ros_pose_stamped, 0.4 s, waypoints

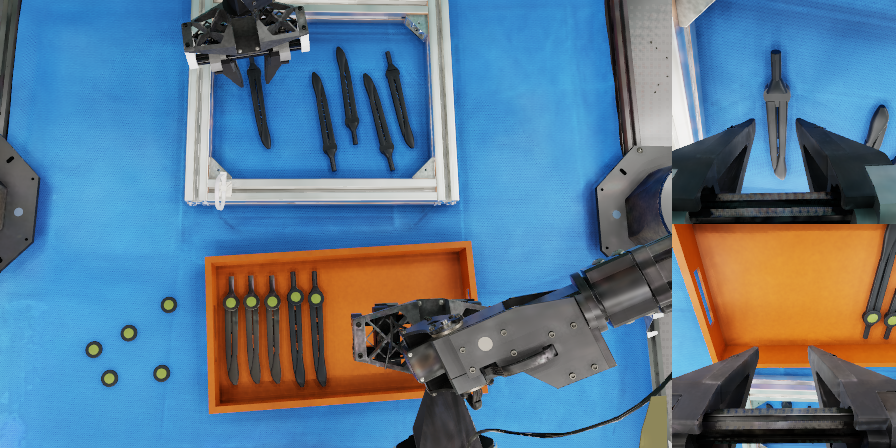R -143 -101 122, 12 -1 -99, -6 100 -2, 38. L 191 97 31, -15 -3 -99, 19 -98 0, 29. Camera -162 16 787, 19 -4 -98, 1 -100 4
right_pose: {position: {x: -0.1433, y: -0.1012, z: 0.1223}, orientation: {x: -0.029, y: 0.998, z: -0.007, w: 0.062}}
right_gripper: {position: 0.0377}
left_pose: {position: {x: 0.1914, y: 0.0970, z: 0.0311}, orientation: {x: 0.992, y: 0.097, z: -0.076, w: 0.005}}
left_gripper: {position: 0.0288}

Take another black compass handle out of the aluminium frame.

right_gripper: {position: 0.0376}
left_pose: {position: {x: 0.1848, y: 0.0934, z: 0.0110}, orientation: {x: 0.993, y: 0.092, z: -0.077, w: 0.007}}
left_gripper: {position: 0.0280}
